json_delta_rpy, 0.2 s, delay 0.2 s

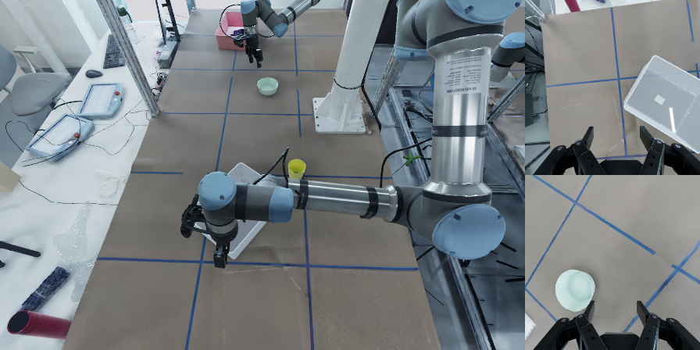R 452 -311 95, -9 16 -98, 56 -81 -18, 83. L 478 823 250, 5 4 -100, -10 -99 -5, 88. Camera 350 1093 1018, 3 -57 -82, -100 -3 -2

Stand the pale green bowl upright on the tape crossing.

{"right": {"position": {"x": -2.5, "y": 2.1, "z": 0.3}, "rotation": {"roll": 0.0, "pitch": -0.1, "yaw": -0.2}}}
